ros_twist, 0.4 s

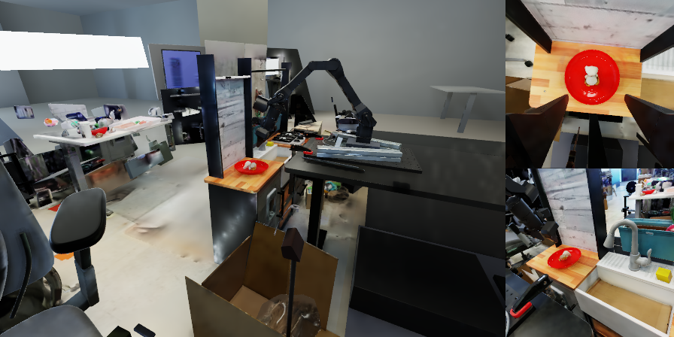R 463 147 260, 37 4 -93, 10 -99 0, 86. Camera 1 1207 593, 40 -83 -38, -90 -43 0

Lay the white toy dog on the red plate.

finished: true
